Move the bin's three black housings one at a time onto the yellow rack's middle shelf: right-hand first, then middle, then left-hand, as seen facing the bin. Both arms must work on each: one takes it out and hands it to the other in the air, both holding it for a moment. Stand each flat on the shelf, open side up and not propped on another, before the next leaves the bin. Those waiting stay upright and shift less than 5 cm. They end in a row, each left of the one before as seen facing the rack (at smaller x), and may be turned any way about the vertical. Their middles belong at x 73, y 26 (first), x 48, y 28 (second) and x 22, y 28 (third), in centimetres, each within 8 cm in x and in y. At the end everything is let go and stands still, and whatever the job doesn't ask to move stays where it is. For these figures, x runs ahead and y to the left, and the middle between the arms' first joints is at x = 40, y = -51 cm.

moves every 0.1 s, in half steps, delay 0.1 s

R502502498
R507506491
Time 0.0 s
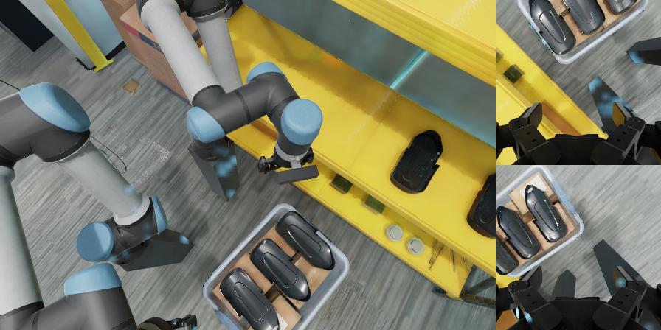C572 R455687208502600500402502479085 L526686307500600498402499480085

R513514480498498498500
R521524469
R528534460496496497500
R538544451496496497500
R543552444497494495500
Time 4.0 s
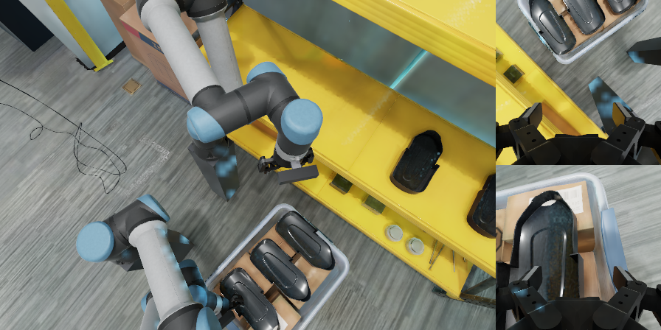C572 R489807190543585469424515437085 L526686307500600498402499480085

R495502505
R495502505
R497502504
hold
hold
R500512500498500500460
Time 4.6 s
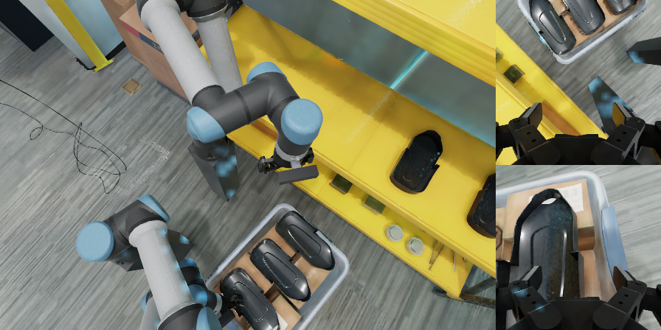C572 R488807191543585469424515437085 L526686307500600498402499480085

R500524500496498501460
R500534500495498503460
R500534500495500505460
R502534498495500505476
R502534498495500505484
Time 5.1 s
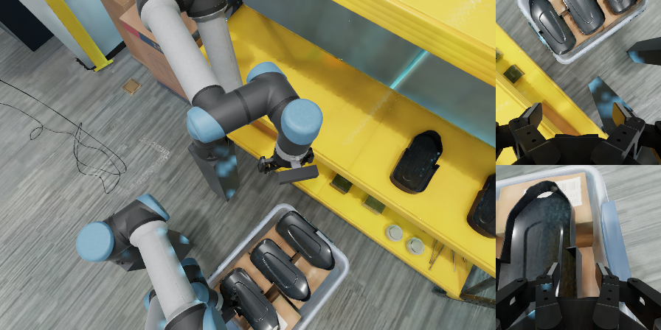C572 R488814191541585467424511436033 L526686307500600498402499480085

R502522498498500502495
R500512500498500500472
R500504498498500500472
R502502498500500500473
R502500498500500500488
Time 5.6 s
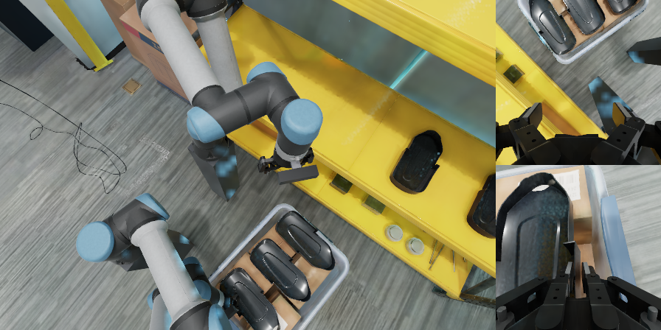C572 R488817190540585465424509436005 L526686307500600498402499480085

R502500498500500500495
R500498498498500500495
R500476498500500500495
R500454500
R509418505500496500495
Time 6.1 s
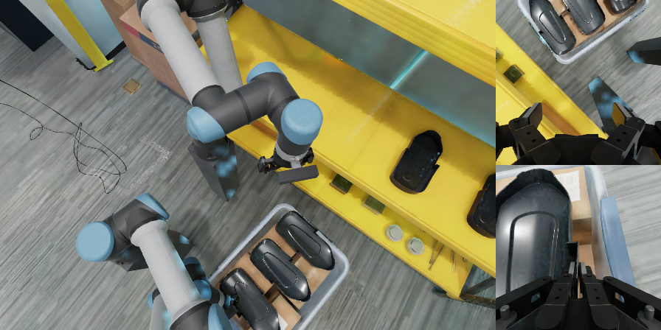C572 R488814190540585466424509436005 L526686307500600498402499480085

R519398511500492500495
R547396527502486498495
R567408540502484498495
R585424553502482498495
R587428555502484500495
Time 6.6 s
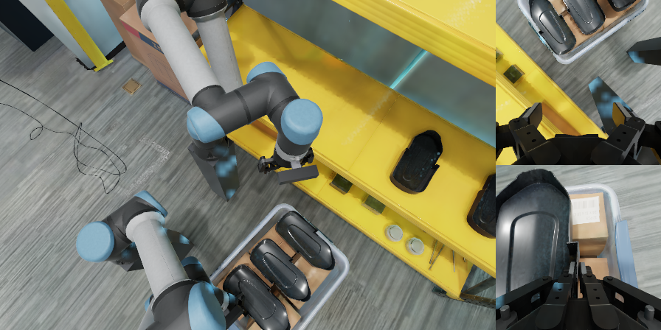C572 R498794197543585471431511429005 L526686307500600498402499480085

R591432556502484498495
R591430554502484498495
R591430554502484498495
R591428554502484500495
R591428556500486498495
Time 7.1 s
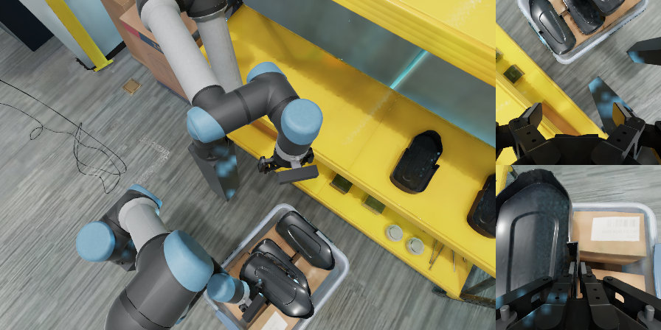C572 R518779210546586479440512421005 L526686307500600498402499480085

R591428556500486498495
R589430556502486498495
R591430556502484498495
R591430556502484498495
R591428556502484498495
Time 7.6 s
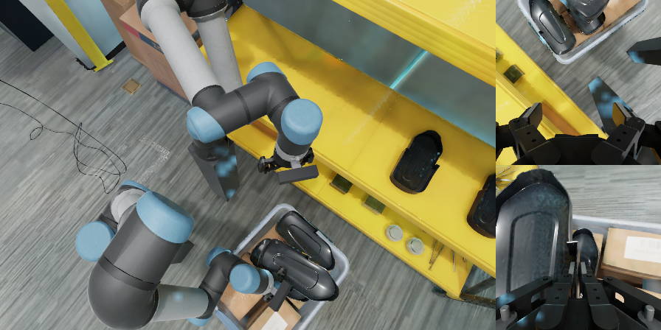C572 R538765223549586486450514414005 L526686307500600498402499480085

R591428556502484498495
R591428556502484498495
R590428558502484498495
R590426558502484498495
R590426558502484498495
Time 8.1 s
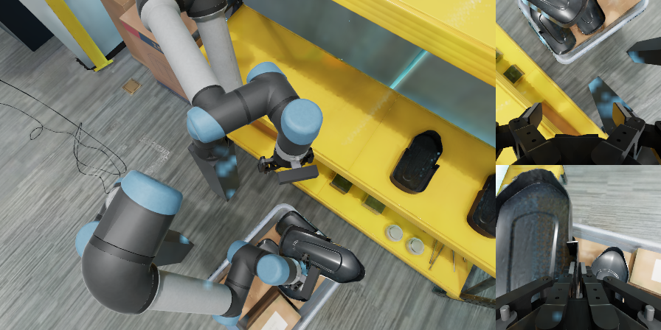C572 R556751234550586493460516410005 L526686307500600498402499480085

R590426558502484498495
R579434552502486498495
R570444547502488498495
R541470526500492500495
R518488513
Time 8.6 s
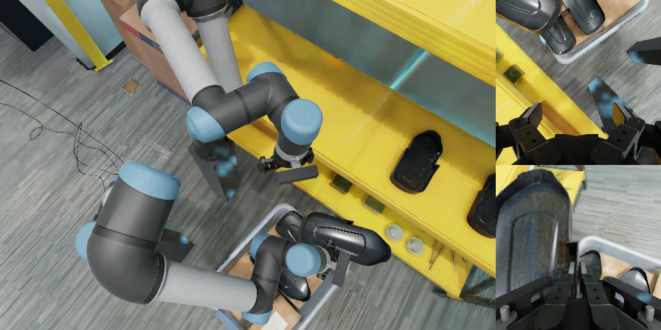C572 R575737246552586500470518406005 L526686307500600498402499480085

hold
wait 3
L502498498502498502500
L510496489503492505500
L522492477509484509500
L534490465512474514500
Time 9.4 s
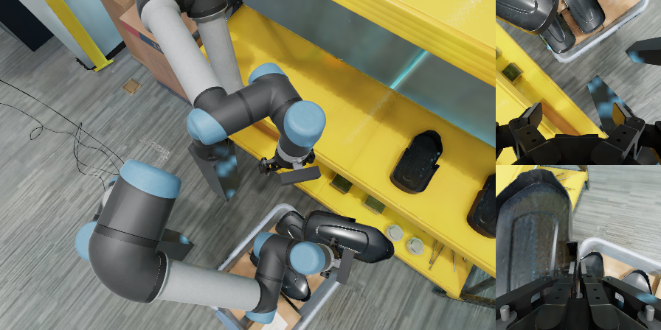C572 R575737246551586500471517406005 L527686306498600499403498477085

L547492454517466521500
L561498444519458523500
L574508438522452526500
L586518436524448526500
L597532436528446528500
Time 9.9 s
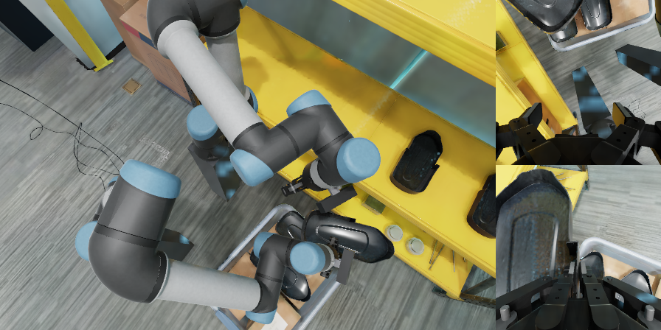C572 R575737246551586500471517406005 L541687294477597512418487445085

L606548439528444530500
L609562446530444531500
L609574458528446528500
L604584467530448527500
L597586476527454524500
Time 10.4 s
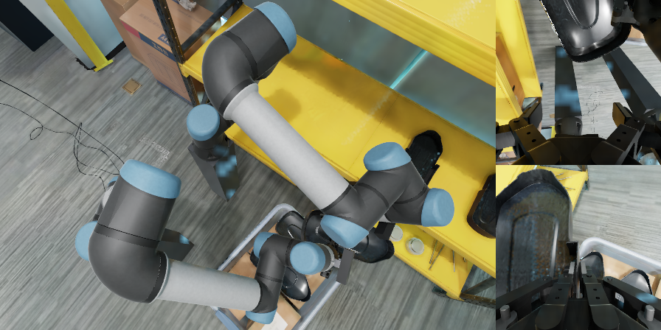C572 R575737246551586500471517406005 L564701283449584517451489413085

L585584484525458522500
L570574490519466519500
L553560496516474515500
L533538497509484509500
L516518498504494503500
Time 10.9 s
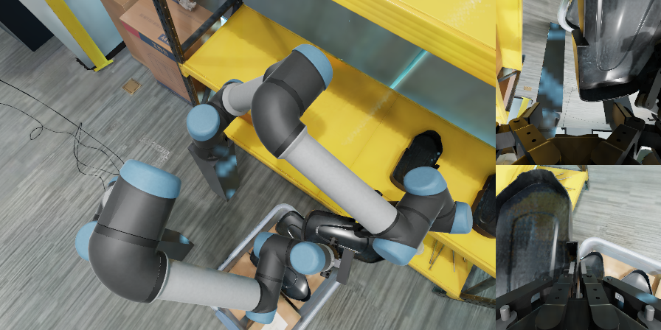C572 R575737246551586500471517406005 L578715281435574515474497403085

L504504499
hold
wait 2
R500466502
R499434504
R501412504
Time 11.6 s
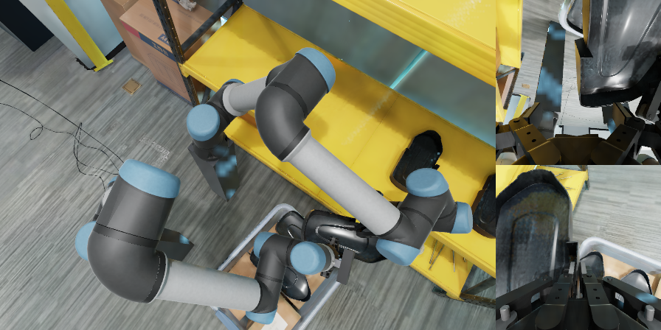C572 R575732247551586500471517406005 L579717281434574515476498403085

R501416504
R502444502
R500470500
R500492498
R500492500
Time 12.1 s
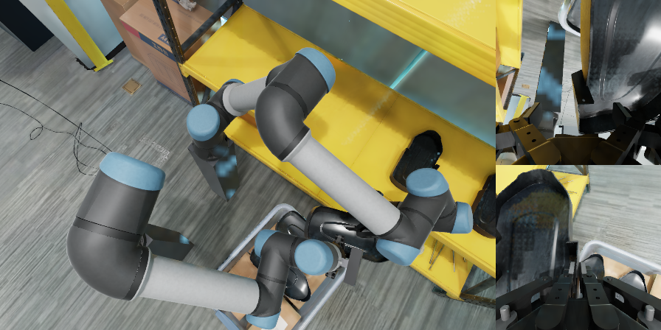C572 R575723247551586500471517406005 L579717280434574515476498403085

R500492500
R500494498
R500496498
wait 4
L500502500500500500460
L500502500500500500460
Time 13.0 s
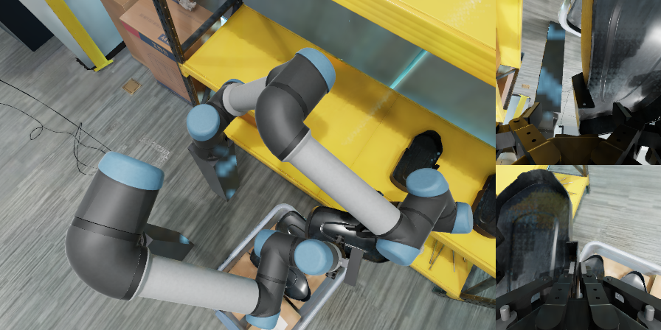C572 R575722247551586500471517406005 L579717280434574515476498403083

L500502500500500500460
L500502500502500500460
L500502500502500500460
L500500502500500500460
L500500502500500500475
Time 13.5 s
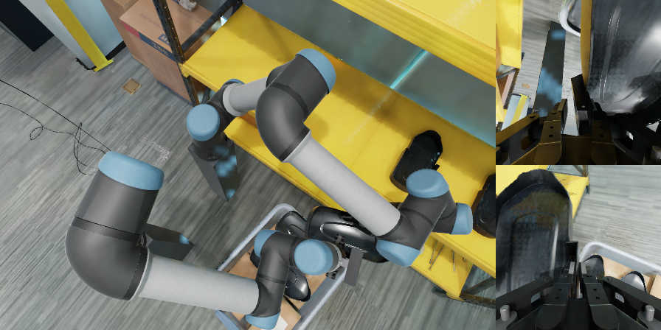C572 R575722247551586500471517406005 L579717280434574515476498403011

L500500502500500500489
L500498502500500500490
L500498500500500500490
L500498500500500500490
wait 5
R498500500498502500523
R498498500498502500523
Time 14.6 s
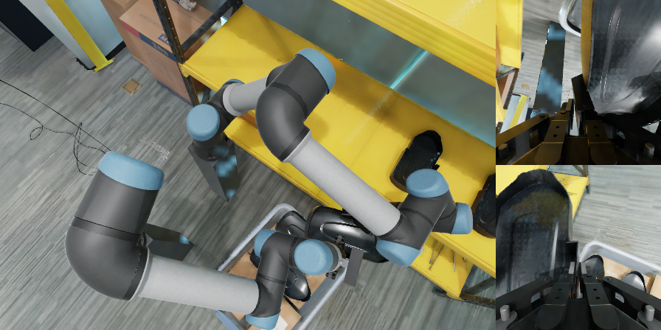C572 R575722247551586500471517406005 L579717280434574515476498403010

R498498500500502500523
R500500502500500500511
R477458503
R455414501
R439380501
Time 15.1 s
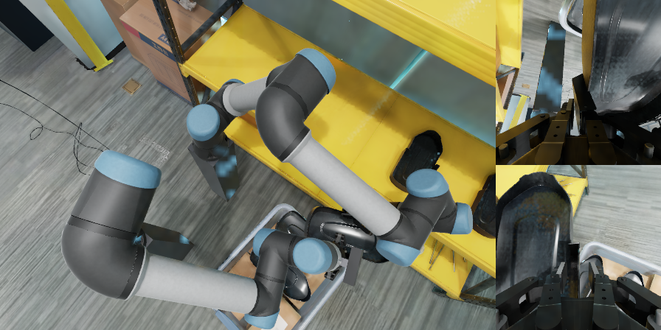C572 R572715247552586499470516406028 L579717280434574515476498403009

R439380501
R461426502
R482470501
R498506500
R498506500
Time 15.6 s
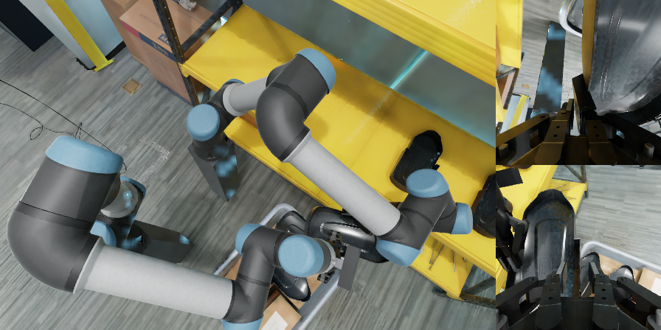C572 R564699247552585499470516406028 L579717280434574515476498403009

R498506502
R498506502
R500504500
R500504500
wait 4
L508504511500498500491
L528516543498490500491
L553532589496478499491
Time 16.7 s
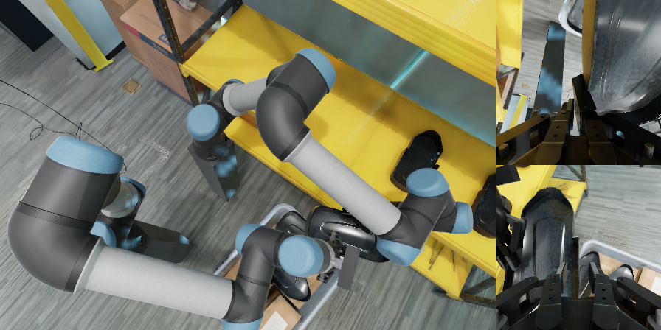C572 R564700247551586499470516406028 L581717283434574514478498403009

L576550639494466501491
L588564685494458501491
L586576725494450501491
L571586759492444499491
L549590782492440499491
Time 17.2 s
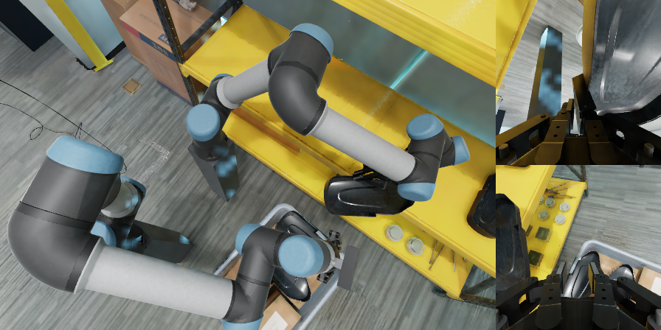C572 R564700247551586499470516406028 L599730325435574487511493401009

L521592794490440497492
L504562689494462499492
L485562684494462499492
L467566695494458499492
L441582758493444495492
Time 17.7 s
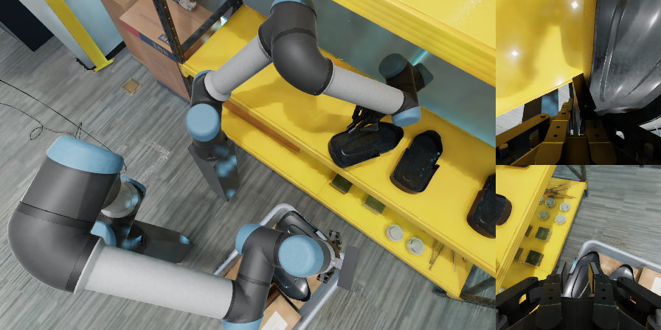C572 R564700247551586499470516406028 L600745378447575460547487413009

L427572722495452495492
L425560681496460497492
L436548632496470499492
L456534578496480499492
L479520533498492500492
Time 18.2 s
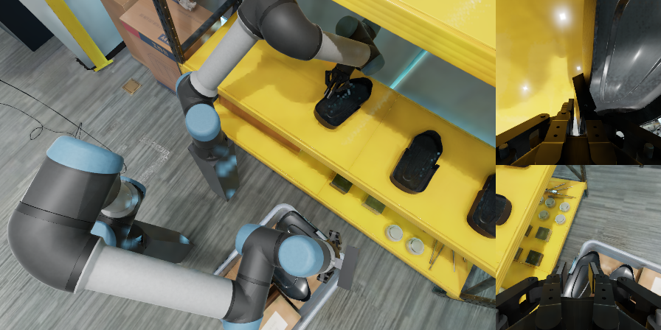C572 R564700247551586499470516406028 L586756417464575444570482430009

L493512505
L498510498
L498508498
L498508498
L498508498
L498506498
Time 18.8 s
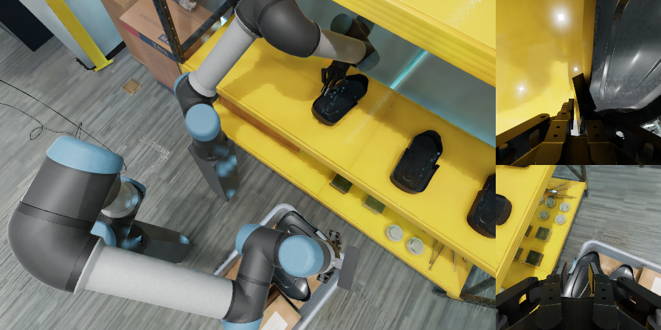C572 R564700247551586499470516406028 L585757418464575444570482431009

L498504498
hold
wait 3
L500512500
L500524500
L500534500
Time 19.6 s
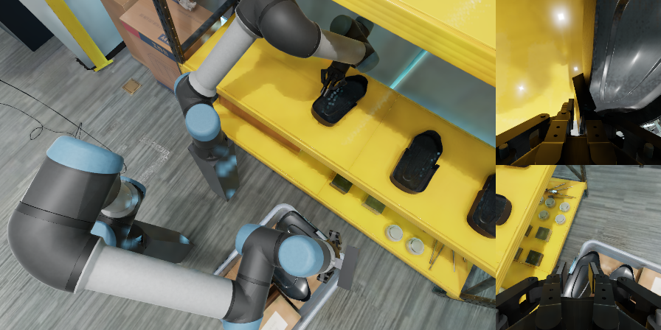C572 R564700247551586499470516406028 L585759418464575444570482431009

L500534500
L500524500
L500516500
L500510500
L500506500500500500520
